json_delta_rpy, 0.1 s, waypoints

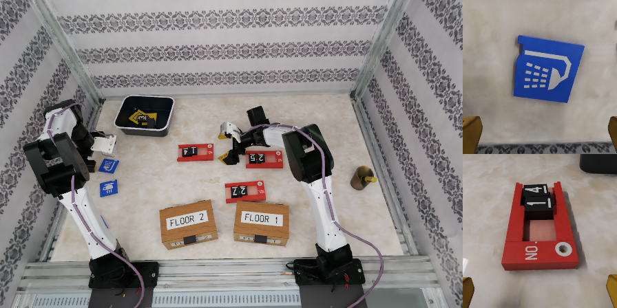R 441 17 35, -1 90 -43, 100 1 0, 92. L 394 469 57, 0 0 -100, -100 3 0, 89. Camera -167 -41 893, 56 2 -83, -1 -100 -3

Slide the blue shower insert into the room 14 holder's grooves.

{"right": {"position": {"x": 0.9, "y": -0.7, "z": 0.5}, "rotation": {"roll": -0.1, "pitch": 0.0, "yaw": 0.2}, "grip": 1.00}, "left": {"position": {"x": 0.7, "y": -0.6, "z": 0.8}, "rotation": {"roll": 0.5, "pitch": -0.1, "yaw": 0.1}}}
